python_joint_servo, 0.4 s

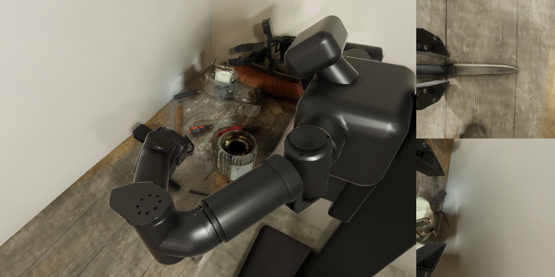R joints 0 -11 -31 -146 -3 68 45, 483 -335 215, 92 26 -28, 27 -96 -1, 103. L joints 96 117 83 -115 141 29 65, 424 219 15, 26 -1 -97, 0 -100 0, 40. Camera -19 613 816, 38 -58 -72, -85 -53 -1
right.servo_j([-0.003, -0.192, -0.544, -2.545, -0.058, 1.179, 0.790])
right.gripper.move(0.103)
left.servo_j([1.680, 2.044, 1.457, -2.010, 2.452, 0.509, 1.133])
left.gripper.move(0.040)

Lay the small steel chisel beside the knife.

left.servo_j([1.647, 2.022, 1.475, -2.043, 2.506, 0.523, 1.174])
